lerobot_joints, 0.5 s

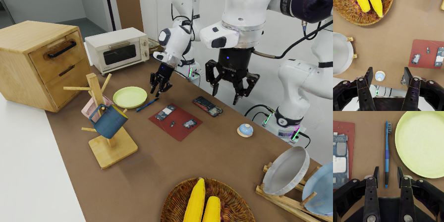R joints 7 -1 24 -143 -51 158 66, 475 -104 55, 52 -4 -85, 18 -97 15, 36. L joints -2 -7 -8 -104 -3 92 -20, 501 327 306, -6 -1 -100, 24 -97 -1, 63. Camera 898 574 638, -44 -60 -67, -80 59 0
{"right_j1.pos": 6.6, "right_j2.pos": -1.1, "right_j3.pos": 24.2, "right_j4.pos": -143.0, "right_j5.pos": -51.3, "right_j6.pos": 157.6, "right_j7.pos": 66.4, "right_grip.pos": 40, "left_j1.pos": -1.8, "left_j2.pos": -6.9, "left_j3.pos": -8.0, "left_j4.pos": -104.0, "left_j5.pos": -2.9, "left_j6.pos": 92.5, "left_j7.pos": -19.5, "left_grip.pos": 71}

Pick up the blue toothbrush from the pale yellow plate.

{"right_j1.pos": 6.3, "right_j2.pos": 2.0, "right_j3.pos": 24.1, "right_j4.pos": -141.3, "right_j5.pos": -60.7, "right_j6.pos": 157.0, "right_j7.pos": 73.1, "right_grip.pos": 39, "left_j1.pos": -1.8, "left_j2.pos": -6.9, "left_j3.pos": -8.0, "left_j4.pos": -104.0, "left_j5.pos": -2.9, "left_j6.pos": 92.5, "left_j7.pos": -19.5, "left_grip.pos": 70}
